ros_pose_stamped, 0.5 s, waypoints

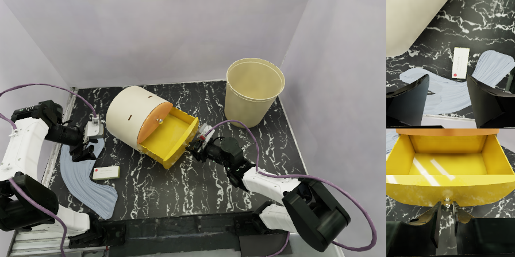R 283 -52 145, 58 80 -16, 81 -59 -1, 21. L 279 301 168, 9 -57 -81, -99 -13 -2, 68. Camera -85 -47 869, 52 -3 -85, -6 -100 -1
right_pose: {position: {x: 0.2825, y: -0.0522, z: 0.1445}, orientation: {x: -0.680, y: -0.343, z: -0.577, w: 0.296}}
right_gripper: {position: 0.0210}
left_pose: {position: {x: 0.2791, y: 0.3008, z: 0.1684}, orientation: {x: 0.716, y: -0.628, z: 0.234, w: 0.195}}
left_gripper: {position: 0.0676}

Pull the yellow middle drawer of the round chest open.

right_pose: {position: {x: 0.2831, y: -0.0528, z: 0.1446}, orientation: {x: -0.678, y: -0.345, z: -0.578, w: 0.296}}
right_gripper: {position: 0.0000}
left_pose: {position: {x: 0.2511, y: 0.3326, z: 0.1284}, orientation: {x: 0.698, y: -0.655, z: 0.214, w: 0.194}}
left_gripper: {position: 0.0803}
